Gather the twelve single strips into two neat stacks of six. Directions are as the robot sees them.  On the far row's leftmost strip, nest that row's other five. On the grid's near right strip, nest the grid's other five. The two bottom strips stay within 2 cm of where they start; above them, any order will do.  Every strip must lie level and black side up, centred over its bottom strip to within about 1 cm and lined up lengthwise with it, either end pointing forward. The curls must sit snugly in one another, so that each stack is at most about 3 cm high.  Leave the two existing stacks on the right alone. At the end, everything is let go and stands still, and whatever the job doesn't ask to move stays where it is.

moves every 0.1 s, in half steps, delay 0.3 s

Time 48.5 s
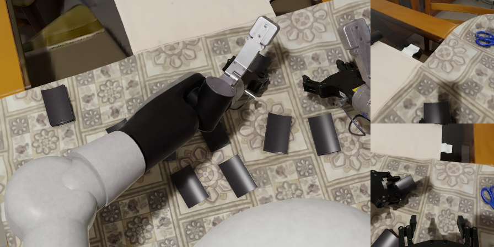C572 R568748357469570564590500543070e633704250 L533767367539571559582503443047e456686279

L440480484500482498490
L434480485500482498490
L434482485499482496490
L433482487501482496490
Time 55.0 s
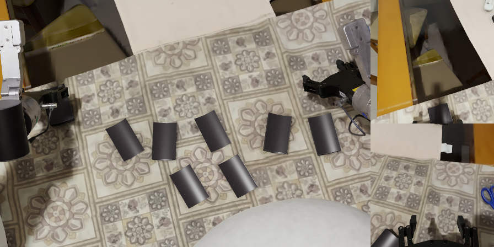C572 R568748357469570564590500543070e633704250 L427747344495582557600500510069e399672238

L494502497
L496502497
hold
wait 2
R496502499498500502500e498502502
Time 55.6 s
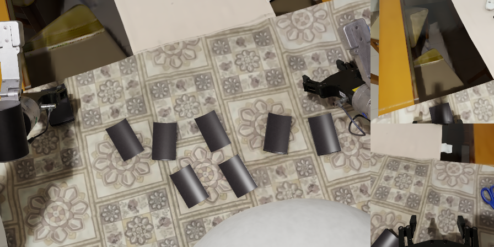C572 R568748357469570564590500543070e633704250 L426747344494582557599500510069e399672238

R484510501495502505500e493510507
R463520501493504513500e483520513
R441526501490504520500e474528517
R419532498485504524500e464534528
R394532498483504525500e454538538
R371530493480502529500e444540548
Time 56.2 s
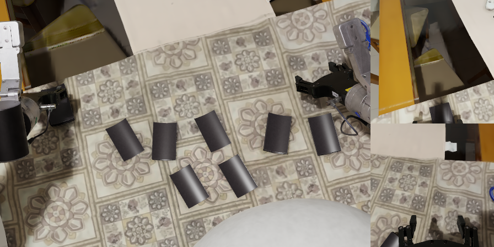C572 R563751357466571562591507542070e631707252 L426748344494582557599500510069e399672238

R349524489478498528500e436536557
R332518481477494526500e426532567
R316508470475490522500e418524576
R311502457475486515500e411512582
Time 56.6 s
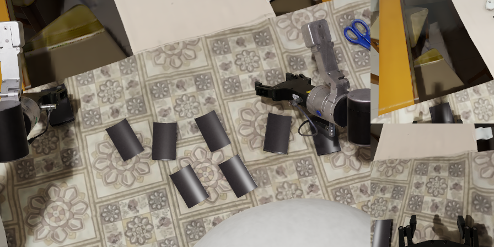C572 R540758355454572552588530536070e621714260 L426748344494582557599500510069e399672238

R311494447476482510500e405498587
R323488437479480502500e403484589
R340486430483476493500e402470587
R363490430489476486500e400458582
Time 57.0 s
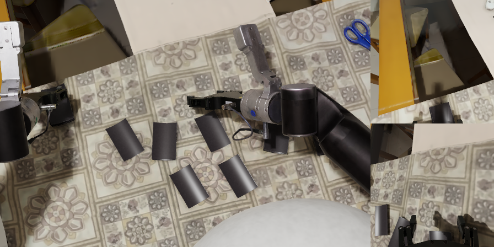C572 R504762347442574534581548534070e605717275 L426748344494582557599500510069e399672238

R390490438494478478500e403446577
R421494446499480471500e407436567
R444496463504482468500e413430558
R468498477508486467500e421426548
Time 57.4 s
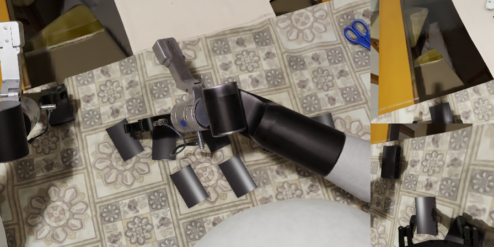C572 R475762332444581515579547539070e585711292 L426748344494582557599500510069e399672238

R487494495512490468500e430426537
R498492508514492468500e439432529
R505490515516496472500e447438520
R509488518514498478500e460448515
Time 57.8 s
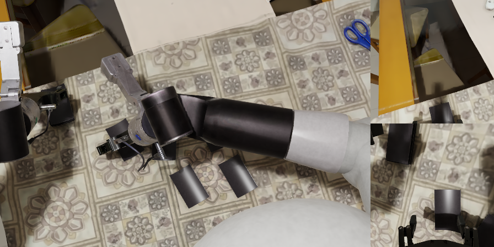C572 R466763324463592511583528548070e569698303 L426748344494582557599500510069e399672238

R509490518511498484500e472462509
R504492513506500491500e481478504
R501496504e492492500
hold
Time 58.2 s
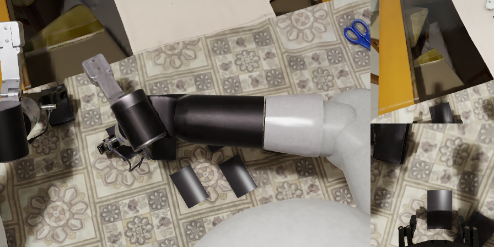C572 R468762326480596518585508552070e560687307 L426748344494582557599500510069e399672238

hold
hold
hold
R495516503502498498492
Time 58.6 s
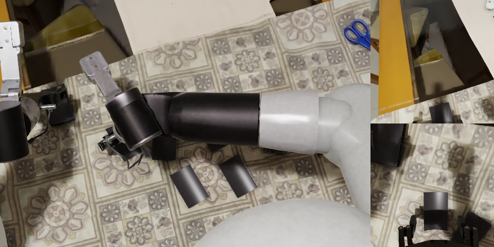C572 R468761327483596520585504552070e558685307 L426748344494582557599500510069e399672238

R493530507502498498492
R493538507500498498494
R493540507
R495530503e491524486
R498520500e496524489
R496510497498500502473
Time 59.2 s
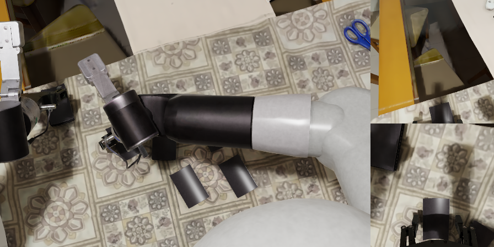C572 R467766329483596521585503553062e555686306 L426748344494582557599500510069e399672238

R498504498498500502473
R500500500500500500483
R502500500500500500489
R511488498500500500489
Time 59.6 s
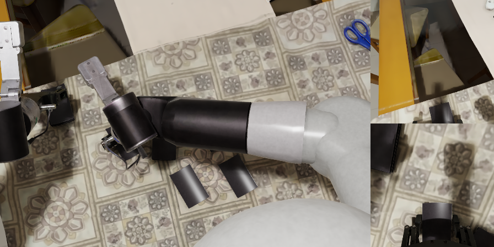C572 R466770329483596521585503553050e554690304 L426748344494582557599500510069e399672238

R520478494500502500489
R541474490
R558476483
R558482487
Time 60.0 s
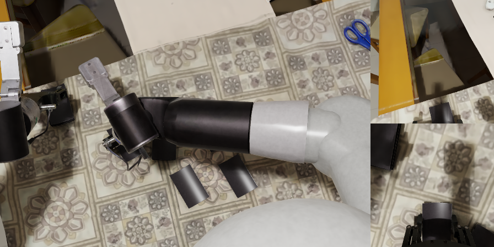C572 R468768329484596521585503553047e557689305 L426748344494582557599500510069e399672238

R556488484500502498490
R563490480
R570492477
R574494478
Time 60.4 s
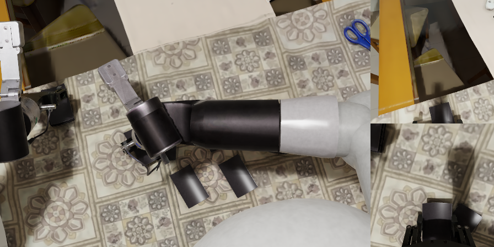C572 R478764325484596521585503552047e568689307 L426748344494582557599500510069e399672238

R572496477e564478504
R572498477500502498490e560470506
R573496482
R573500480
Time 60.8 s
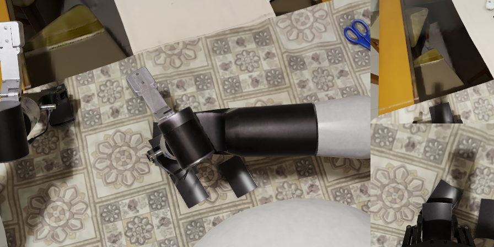C572 R491762320484596521585503552047e581688308 L426748344494582557599500510069e399672238

R573502480501502496490
R571506479e556474493
R563506482e551470492
R553502490
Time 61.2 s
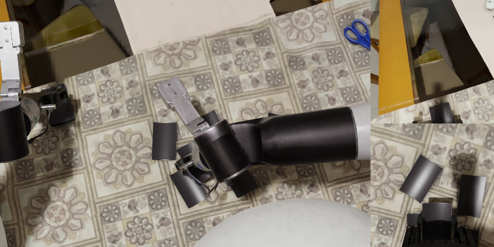C572 R506762316485596522586501551047e593684307 L426748344494582557599500510069e399672238

R541502490
R526502493
R522506494
R522506494e510482500
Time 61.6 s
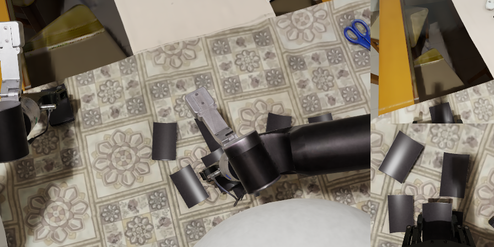C572 R517763312487597522586500551047e603680305 L426748344494582557599500510069e399672238

R522508494e510478502
R516502499502502498490
R515502499
R515504497
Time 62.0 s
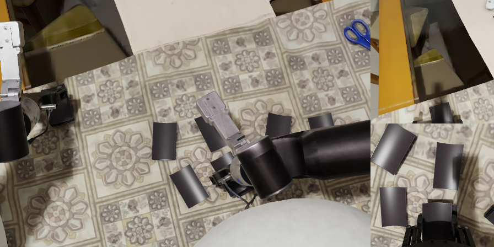C572 R521764310486597522586501551047e607679304 L426748344494582557599500510069e399672238

R515504497
R513504494
R509504498e502488502
R504502499e497488504
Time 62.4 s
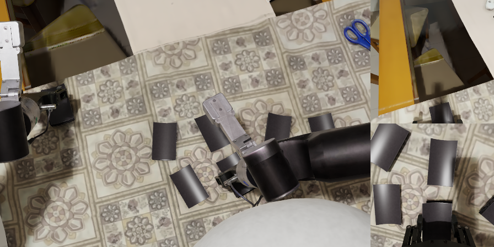C572 R524764310487597523587500550047e608677304 L426748344494582557599500510069e399672238

hold
hold
hold
hold
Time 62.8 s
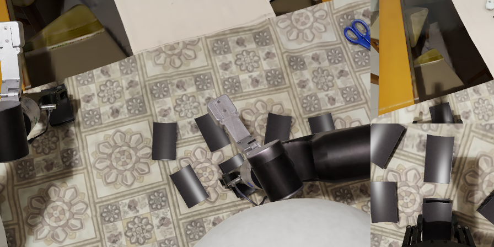C572 R526765310487597523587500550047e609676304 L426748344494582557599500510069e399672238

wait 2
R497506504
R495512507
R497512506500500500514
R500508500498500500513
R500502500498500500510
R500498500
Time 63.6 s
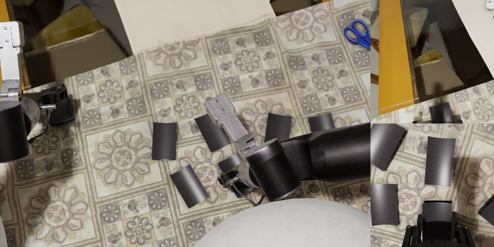C572 R525766311487597523587500550048e608676304 L426748344494582557599500510069e399672238

R486484508502506500500
R473472515506510501500e470486517
R449472523508518502500e446492526
R439478529510524502500
